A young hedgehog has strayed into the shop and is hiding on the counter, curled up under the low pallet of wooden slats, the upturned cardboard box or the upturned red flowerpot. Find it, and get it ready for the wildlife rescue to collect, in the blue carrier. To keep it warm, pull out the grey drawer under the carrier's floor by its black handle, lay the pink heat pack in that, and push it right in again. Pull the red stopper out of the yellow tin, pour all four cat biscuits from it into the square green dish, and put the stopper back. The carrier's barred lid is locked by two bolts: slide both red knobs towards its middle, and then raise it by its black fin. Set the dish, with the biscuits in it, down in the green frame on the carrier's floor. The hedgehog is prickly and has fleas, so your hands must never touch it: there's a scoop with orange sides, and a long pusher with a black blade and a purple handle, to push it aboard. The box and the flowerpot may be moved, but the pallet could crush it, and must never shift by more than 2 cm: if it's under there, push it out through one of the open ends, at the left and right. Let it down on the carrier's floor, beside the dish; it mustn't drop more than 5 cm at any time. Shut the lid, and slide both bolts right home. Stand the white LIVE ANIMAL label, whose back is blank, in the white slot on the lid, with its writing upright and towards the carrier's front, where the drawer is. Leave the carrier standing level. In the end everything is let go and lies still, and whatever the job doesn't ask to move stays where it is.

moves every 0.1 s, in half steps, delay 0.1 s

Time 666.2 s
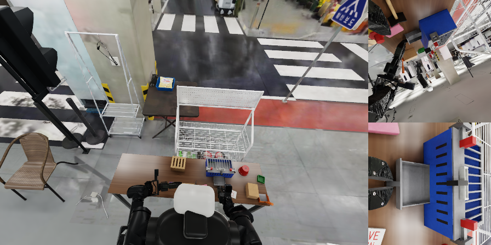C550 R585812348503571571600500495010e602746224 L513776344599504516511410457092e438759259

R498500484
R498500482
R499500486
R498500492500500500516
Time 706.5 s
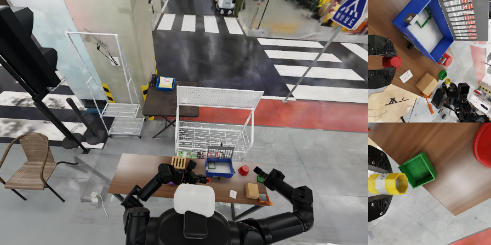C550 R686805361547585526555450566036e644688289 L554773350582556515543457421017e435750300

R503500503478484470490
R501496504480484470490
R501496504480486470490
R499496502484490475490
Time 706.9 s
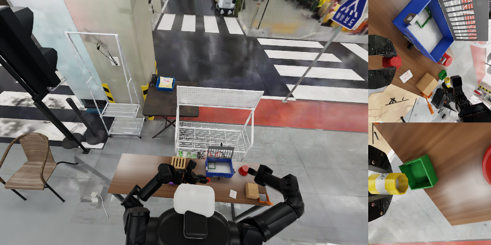C550 R687804362560577521539449577036e639689301 L554773350582556515543457421017e435750300

R498496500487492479490
R500496500487496479490
R497498503487496479490
R497496505489498478490
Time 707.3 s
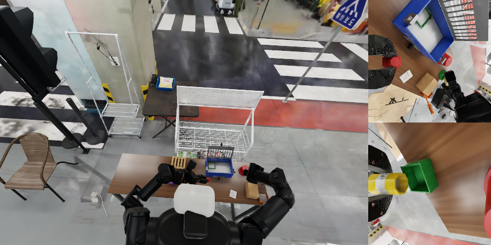C550 R686803363571568516526453584036e632692310 L554773350582556515543457421018e435750300

R498496500489500478490
R497496503490500482490
R499498502492500485490
R502498500496500491490
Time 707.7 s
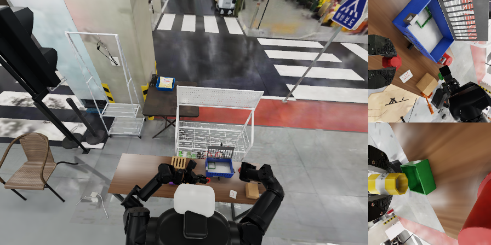C550 R686802364580559512519456588036e624697317 L554773350582556515543457421018e435750300

hold
hold
hold
hold
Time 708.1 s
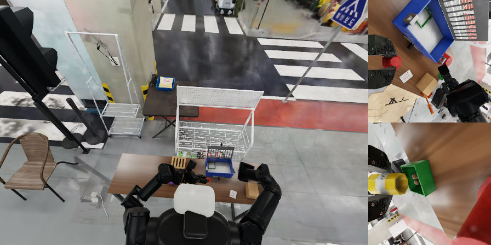C550 R686802363581557511518457588036e623699319 L554773350582556515543457421018e435750300

hold
hold
hold
hold
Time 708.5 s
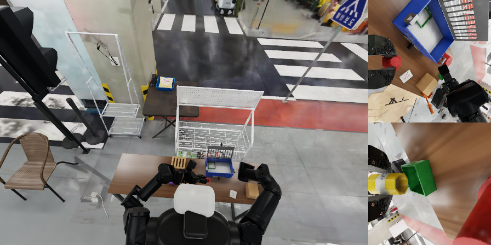C550 R686802363582557511518457588036e623699319 L554773350582556515543457421018e435750300

hold
hold
hold
hold
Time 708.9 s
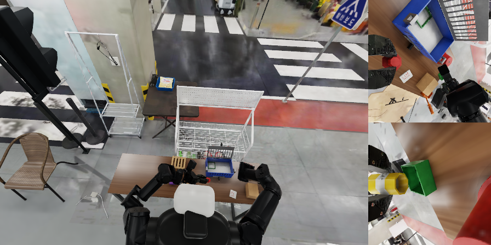C550 R686802363582557511518457588036e623699319 L554773350582556515543457421018e435750300

hold
hold
hold
R500500500504502507490
R501498498508504515490
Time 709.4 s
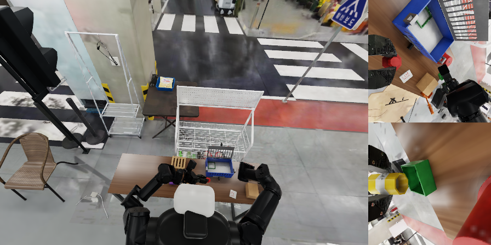C550 R686802363581557511518456588036e624698318 L554773350582556515543457421018e435750300

R503494495516506525490
R503496495520506534490
R503494493524510540490
R501492494527512543490
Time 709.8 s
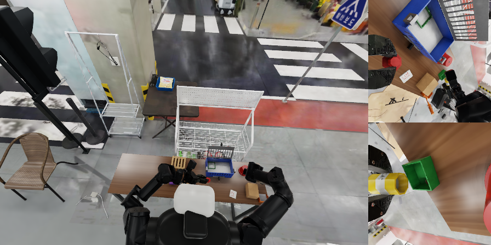C550 R687802362569570516531451582036e633691308 L554773350582556515543457421018e435750300

R499488494529514543490
R498488490531516542490
R492488494530518540490
R492486494530520538490
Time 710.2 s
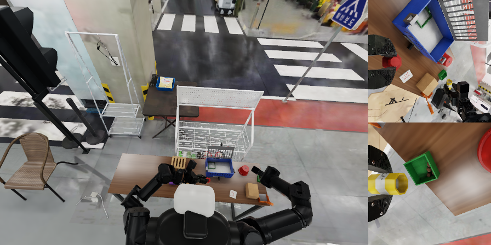C550 R687800360548584525554449567036e644686288 L554773350582556515543457421018e435750300

R490484500529516534490
R492488500525516529490
R492490502517512521490
R493490504512506516490
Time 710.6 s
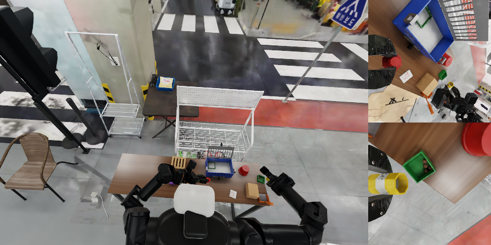C550 R686798359533587535572452550036e649691271 L554773350582556515543457421018e435750300

R495494505508502508490
R497498505
R495498505
R497498503
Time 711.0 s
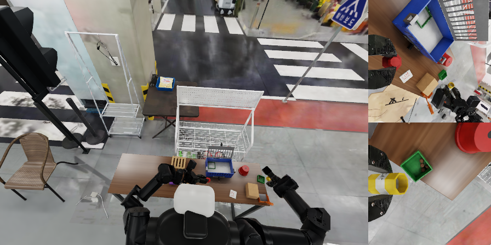C550 R686798359529587539576454546036e649693266 L554773350582556515543457421018e435750300

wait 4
R479488499501500504490
R460474495503498505490
R432456498506496509490
R411444499509494512490
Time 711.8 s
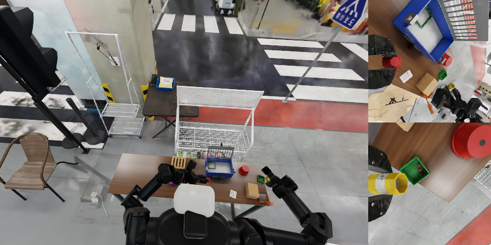C550 R679793357526588540577456546036e648697260 L554773350582556515543457421018e435750300

R400442501511492514490
R396452494512492516490
R391468491510492516490
R389476490510494514490
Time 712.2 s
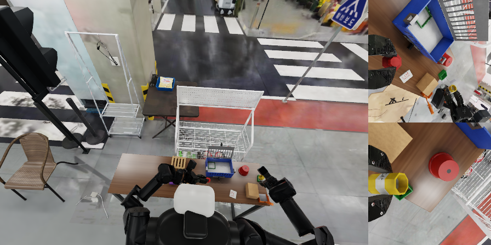C550 R661785356516587547579460547036e646702249 L554773350582556515543457421018e435750300

R385486490510494516490
R385492492510492516490
R387498490510492516490
R386500488510492516490
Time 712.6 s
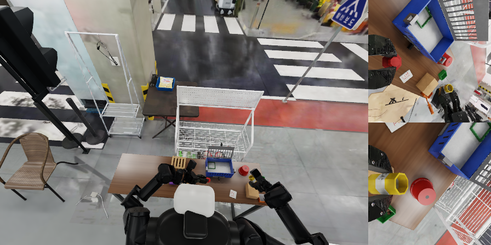C550 R639782354504585553581466547036e643708242 L554773350582556515543457421018e435750300

R386500486510492516490
R384500487510492516490
R384502487510492516490
R384502487508492517490
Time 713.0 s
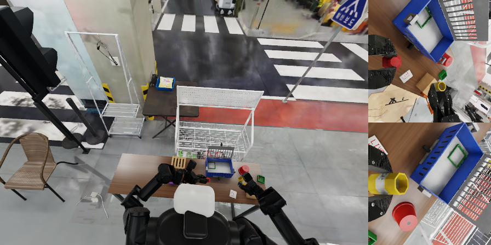C550 R613782352491580560582472549036e639715237 L554773350582556515543457421018e435750300

R384508487508494517490
R384512487510494516490
R385526482508492517490
R389536483508492517490
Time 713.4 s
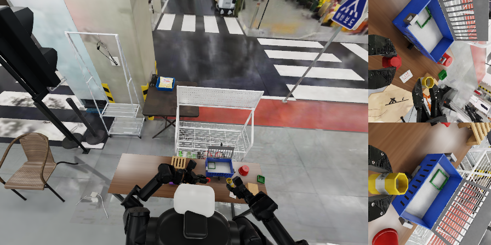C550 R594784350482574564583477551036e636720234 L554773350582556515543457421018e436750300

R397546483506494515490 L518500500
R406552483506494515490 L536500497
R429544486505496511490 L552504494
R450536487500498508490 L556510493
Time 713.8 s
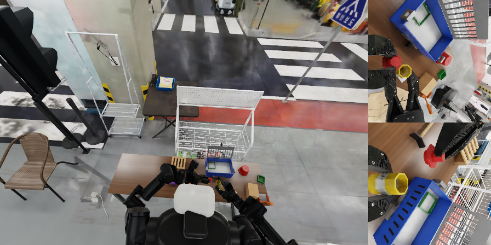C550 R573793347471568568583482553036e633724234 L560773350582556515544457421018e440751301

R474516494 L541518490
R491506498 L524524488
L510518491
L506508490e494498501
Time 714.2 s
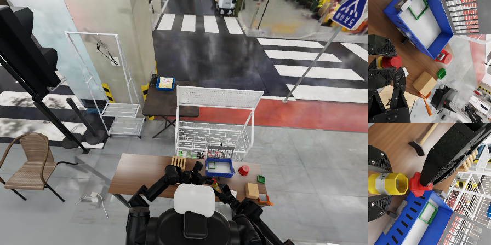C550 R570795347469567567583484554036e632726234 L565776349582556515544458421018e444752301

L503500497e495496503
hold
hold
hold
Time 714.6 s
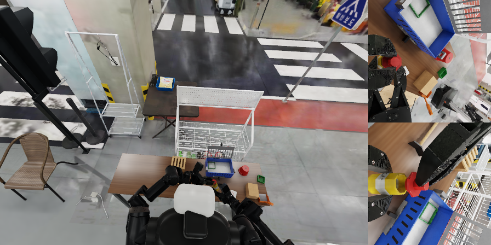C550 R570795347470567567583484553036e632726234 L566777348582556515544457421018e443752301

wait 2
L501506496
L504510489
L503512487
L504508489
L504510493
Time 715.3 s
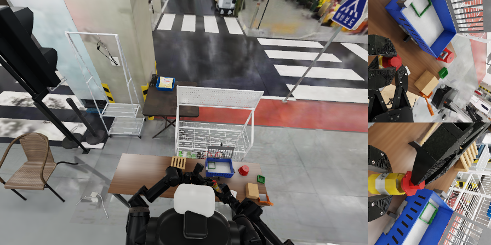C550 R570795347470567567583484553036e632726234 L566779348582556515544457421018e443752301

L504512493e492496502
L504512493e491496504
L503512495
L503512495
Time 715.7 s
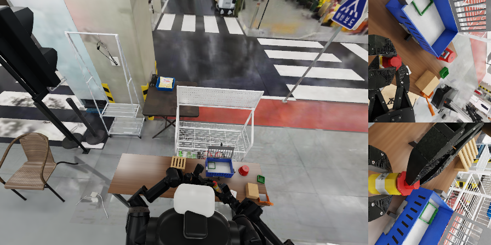C550 R570795347470567567583484553036e632726234 L568780347582555515544457421018e442752301

L503510495
L501506496
L501504496
L501502496
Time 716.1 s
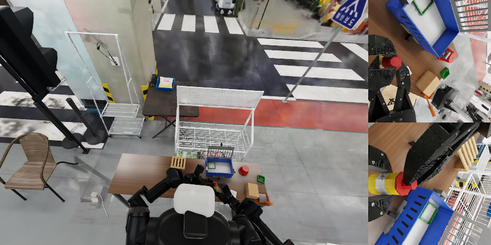C550 R570795347470567567583484553036e632726234 L568782347582556515544458421018e443752301

L501502496
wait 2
L500500498500500500517
L500500498500500500517
L500500498500500500515
L500500500500500500506
hold
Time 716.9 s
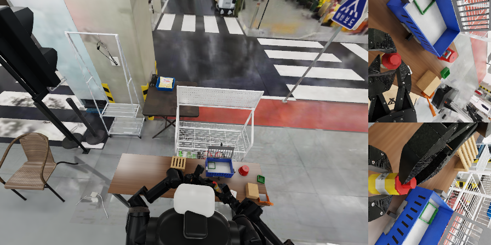C550 R570795347470567567583484553036e632726234 L568782346582556515544457421033e442752300

hold
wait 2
L479486499
L460472495
R481488498503496505490 L442456499503502503500
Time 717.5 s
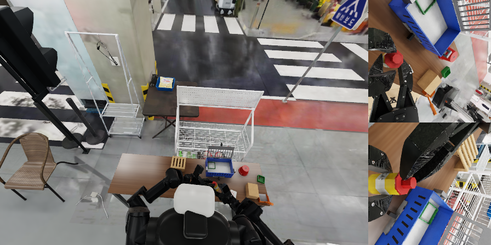C550 R570795347470567567583484553036e632726234 L564779345582556514543457421033e439751301

R462478497506494509490 L436448499506506507500
R434468491510490514490 L425432512514512515500
R415460487510488518490 L418426519518516523500
R402470484511484522490 L408434528521518528500
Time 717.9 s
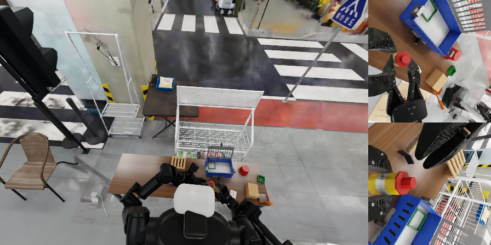C550 R561789346462561570581487557036e631727233 L551771343577563511541464416033e433746305

R396482488512484524490 L397452527523520529500
R400516485512484524490 L391470526524522531500e433400555
R402536484512486524490 L391480524524524531500e430396543
R412564484507486521490 L386494521523524536500
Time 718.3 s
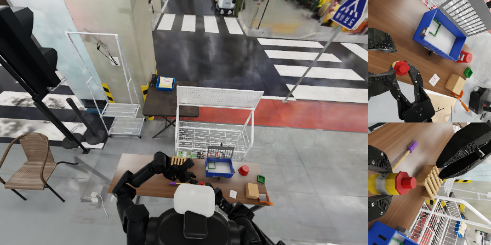C550 R540786345445545570576493564036e627732234 L530763346564576509532484407033e423730316

R417572487507488519490 L387498519523524536500
R430574490508490515490e436560507 L393512517522524532500
R435572487506490515490 L395528517522524532500
R463562492502494510490 L407558508519520528500e436422472
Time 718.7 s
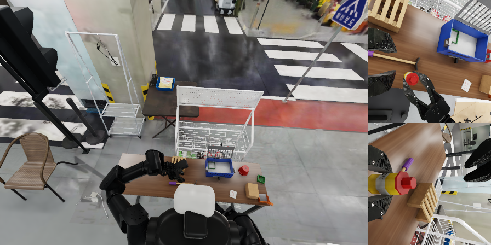C550 R522800342433530567570499571036e615744235 L505766351544589512515506401033e410713316

R485554495 L419578505516518525500e449444469
R496542499 L432598498509514522500
R498536499 L448604496506510517500
R500522498 L455604494503510514500
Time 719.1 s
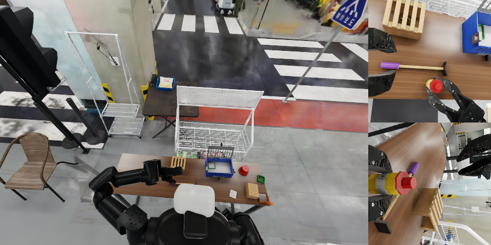C550 R520808342432529567570500571036e610748237 L493781353534592518504517402033e402706311

R500510498 L455604494503508514500
R500504498500498500525 L464582494503506512500
R500504498500498500525 L474560494500504508500
R501504498500500500522 L488528501
